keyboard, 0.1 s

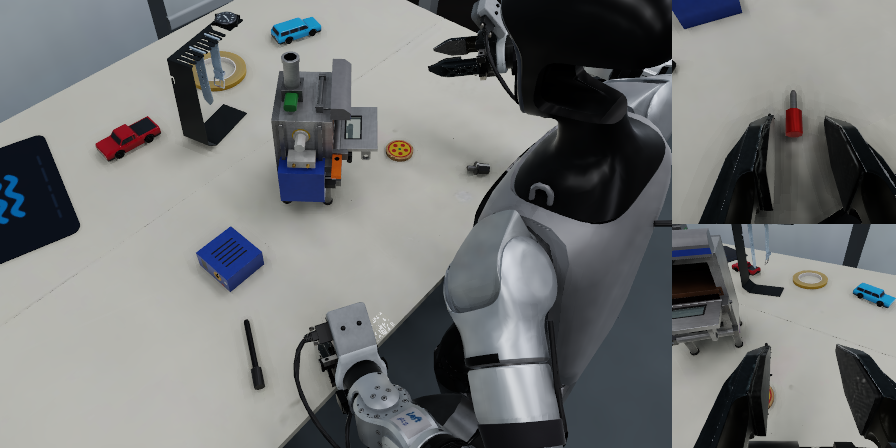R 161 546 754, -92 30 26, 27 0 96, 44. L 0 700 354, -30 50 81, 94 1 34, 32. Camera 711, 0 79 61, 100 0 0

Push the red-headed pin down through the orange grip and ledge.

L> x9
